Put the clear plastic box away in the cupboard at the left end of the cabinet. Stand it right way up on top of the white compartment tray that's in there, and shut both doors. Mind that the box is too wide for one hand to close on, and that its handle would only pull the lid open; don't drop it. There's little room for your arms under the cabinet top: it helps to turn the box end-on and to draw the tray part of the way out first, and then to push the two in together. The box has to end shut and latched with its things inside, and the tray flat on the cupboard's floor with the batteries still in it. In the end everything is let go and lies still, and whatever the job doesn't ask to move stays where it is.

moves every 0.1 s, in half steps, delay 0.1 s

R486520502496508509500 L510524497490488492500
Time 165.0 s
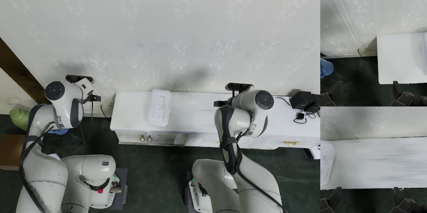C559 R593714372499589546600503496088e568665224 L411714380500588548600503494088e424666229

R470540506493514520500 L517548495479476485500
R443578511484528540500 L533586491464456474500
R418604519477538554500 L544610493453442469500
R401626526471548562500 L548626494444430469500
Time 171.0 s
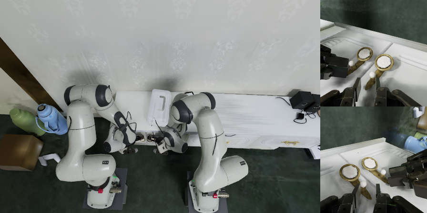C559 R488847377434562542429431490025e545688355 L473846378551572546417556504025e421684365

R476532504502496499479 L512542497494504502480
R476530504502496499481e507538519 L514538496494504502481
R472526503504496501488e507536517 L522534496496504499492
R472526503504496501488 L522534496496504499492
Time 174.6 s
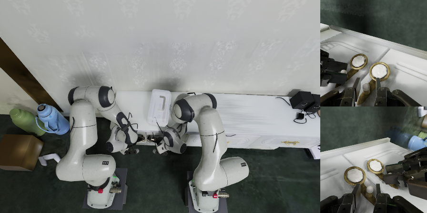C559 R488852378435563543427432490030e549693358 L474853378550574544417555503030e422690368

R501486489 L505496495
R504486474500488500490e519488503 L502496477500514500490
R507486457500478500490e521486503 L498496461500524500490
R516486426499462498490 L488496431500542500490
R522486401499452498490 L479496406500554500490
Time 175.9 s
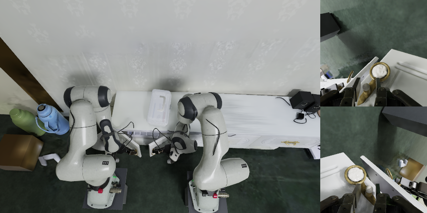C559 R498851349423563505444435449029e554691360 L460853348568573501439556556031e418689367

R620488400503442487490 L402496433501562502490
R627490409502442485490 L395496441501562502490
R636490419502442485490 L392496452501562502490
R643490429504442484490 L390496461499562502490
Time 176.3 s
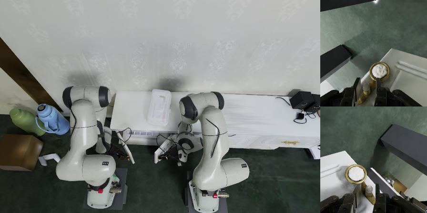C559 R511851338425564486460438432028e556690360 L445853338565573480461556573030e418689367

R642490442504446484490 L393498472499558502490
R641490453504448484490e496470486 L400498481499554502490
R629490464504456484490e496472486 L413498490499546502490
R621490474504460484490 L423498498497540503490
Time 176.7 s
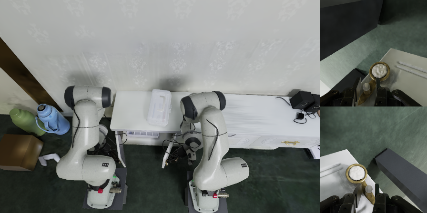C559 R525851331431565469479441422027e557689359 L430853333555574461486555583030e420689367

R609492482502468485490 L436498500497532503490
R600492486502472485490 L443498505496526501490
R590492489502476485490 L452498505496520501490
R585492492502478485490 L456498507498518501490
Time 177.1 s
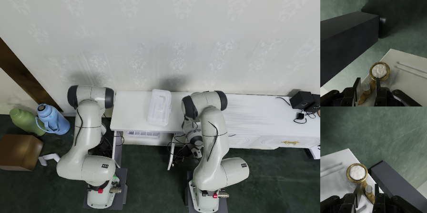C559 R535851329437567460492443418026e558689360 L420853333546574451501554584030e423690367

R570492492500484485490 L470498506498510501490
R560492492500490485490 L481498505
R550492493498494486490 L488498503
R548492494498494486490 L490498503
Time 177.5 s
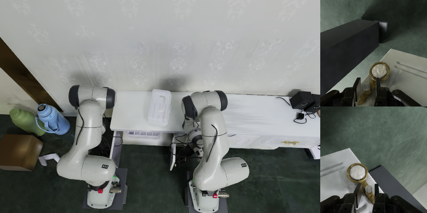C559 R538851329439567457497444417026e558688359 L417853333543574448507554584030e424690368

R548492494498494486490 L490498503
R548492494498494486490 L490498503
R546492494498496486490 L490498503
R545492492498496486490 L490498503
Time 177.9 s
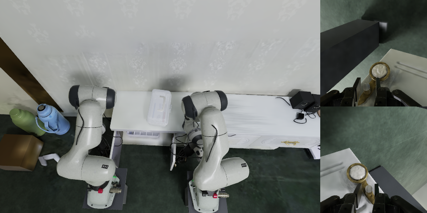C559 R539851329440567457497444417026e558688359 L417853333543574448507554584030e424690368

R545492492498496486490 L490498503
R559488495498494486490 L486492504
R571482496498492486490 L483486505498500501490
R576478499498492486490 L481482505
R574474499498494486490 L481476505
R564472498498496486490 L485472504
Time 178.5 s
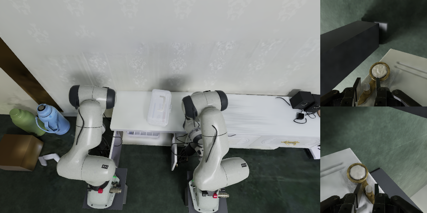C559 R542851329442568455500445417025e558688359 L416853333542574448508554584030e424690368

R555468498496498486490 L489470505
R560454507496500486490 L481454515
R568438515496500486490 L474438526
R573416526499506488525 L467418540501500496521
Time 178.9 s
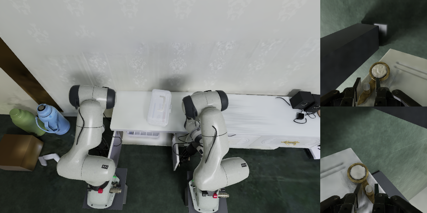C559 R546851330444569454502445416025e559687359 L413852334540575447509554584029e424690368

R571396535501512489525 L470398549505502488521
R551364544509526496530 L482378558520518474527
R500500500500500500521 L500500500500500500518
R500500500500500500509 L500500500500500500505
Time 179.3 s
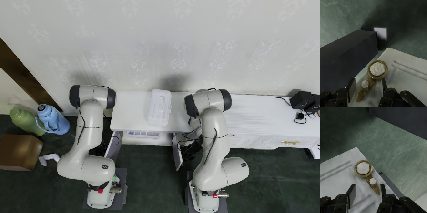C559 R554845336444572458499449414050e560683358 L408851338537576447514552584052e424690368

R497524482496496499500 L504510484
R509524481495498497500 L504506482
R522512488497500495500 L503500487
R526500495498502494500 L502496491
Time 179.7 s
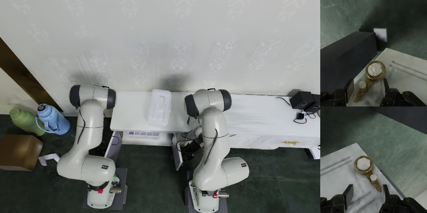C559 R551847335444570456502448415054e560684358 L408853337536576446516552584054e424691368

R523490502500504494500 L502492493498494501500
R521484503500504494500 L503492495498494501500
R521484503500504494500 L503492495
R517484502501504496500 L503492495
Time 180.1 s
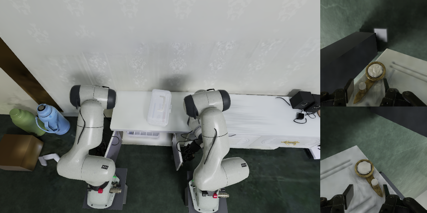C559 R552849335444570456502448415054e560686359 L408853337536576446515553584054e424691368

R510482497 L503492495
R501484496 L503492495
R497486495 L503492495
R497492497 L503492497
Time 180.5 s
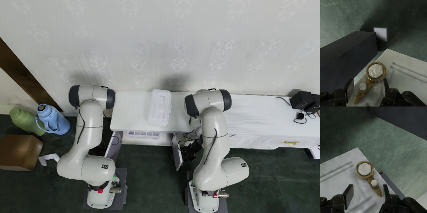C559 R554847336444571457500448414054e561684358 L408853337537576446513553584054e423691368

L504492499
L504492499
R499506498 L502492501
R500506500 L502492501
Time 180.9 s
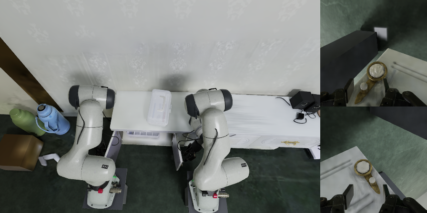C559 R554846335444571457500448414054e561682357 L408853336538576446513553584054e423691368

R500506500 L501494502
R500506500 L500496500
R500506500
R502506499
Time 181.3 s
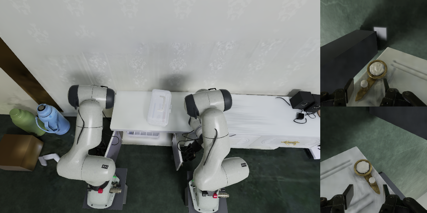C559 R553846335445571457500448414054e560682357 L409852337538576447513553584054e423690368

R502506499
R502506499
R502506499
R511488503504502499500 L489486511
R520468507510506499500 L481470522
R520440513516508498500 L470452537502502499500
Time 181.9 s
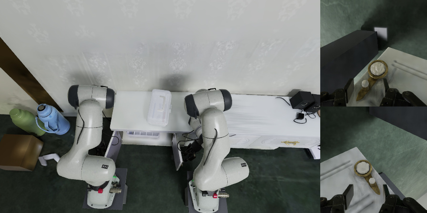C559 R554846335445572457499448414054e560682357 L408851337537576446514553584054e423689367

R513412517522508498500 L467436546505502497500
R498376525531508498500 L470426549519518485500
R485350531536508497500 L476420550531532475500
R474334536540506496500 L485418543544550464500
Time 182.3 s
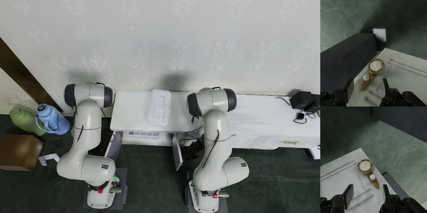C559 R558839338446577464494454411054e562673351 L403844343536577447519549585054e422682364

R466326536540506494500 L489416536551560458500
R461334549539506490519 L490420534557566456519
R458342561536508486519 L488422532561570457519
R454360576533506483533 L493426535562572461532
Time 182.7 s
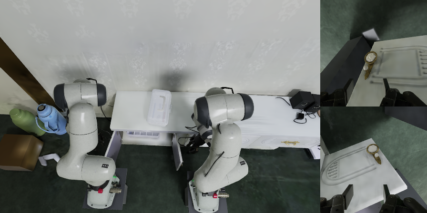C559 R555819346451585480489471405062e565651329 L401833349538581455553521582062e418669356

R455376588528506480520 L498426538563574465520
R454396601525504477514 L507426542563576471515
R456414609524504473500 L516424545564578475500
R456430617521504472500 L528422551562582484500
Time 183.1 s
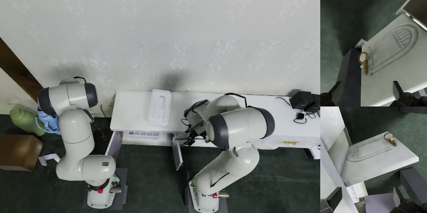C559 R549802360461592494481486403088e570640308 L401823354538586466581487557088e414657344

R457440625521504472500 L537420552561584488500
R457452635520504474500 L550416557559584497500
R459460641521504478500 L561414560559586503500
R464482640521504484500 L577412564555588512500
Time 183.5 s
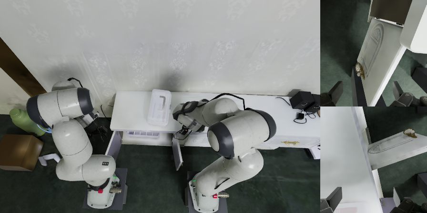C559 R543793377474596505477499403088e569639303 L406812361530592477595472513088e416647329

R470502638520502491500 L590408567552588517500
R481518608514500492500 L603410568548586525500
R487524584511500495500 L607412569543582528500
R491520554507498496500 L607422561537578532500
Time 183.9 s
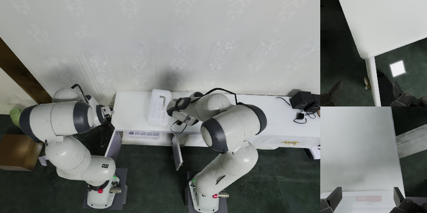C559 R538791394479597515474509404088e565641309 L419800371512599491591485462088e421639311

R495510535506496498500 L605432555533576533500
R496502524504496501500 L599448540528578534500
R497496519504496501500 L594462527524580535500
R496494518504494501500 L585484509518582537500
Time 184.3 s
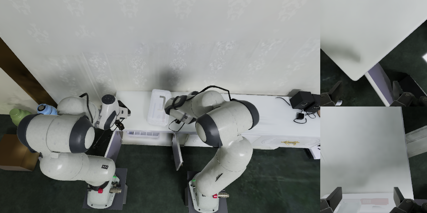C559 R538793397480597516473510404088e562643314 L435791377492600506567510427088e425637299

R498494517504494501500 L576498497516584537500
R500496515 L567516480509582535500
R501500510 L562530467505582534500
R503502505 L554548453500580533500
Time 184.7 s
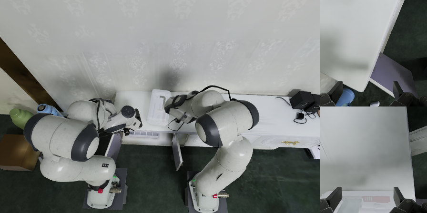C559 R537792399479596517475512404088e562643314 L446791374478595522524527407088e429637297

R503504503 L551564441497578534500
L551586435493580535500
L556602431491582536500
L568620443489584536500
